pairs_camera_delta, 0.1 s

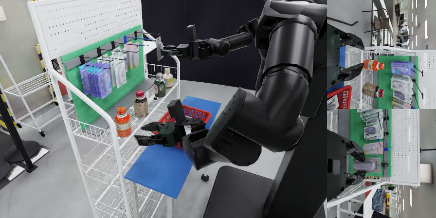R -12 -323 1198, -91 -12 39, 39 -50 77, 37. L -96 91 842, -87 3 50, 42 -49 76, 54. Camera 618, 0 -84 -54

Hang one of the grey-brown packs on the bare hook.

R: position x=-6 y=+0 z=+3 rotation rx=+0.0 ry=+0.1 rz=+0.0 grip=-15 | L: position x=+0 y=+0 z=+0 rotation rx=+0.0 ry=-0.1 rz=+0.0 grip=+1
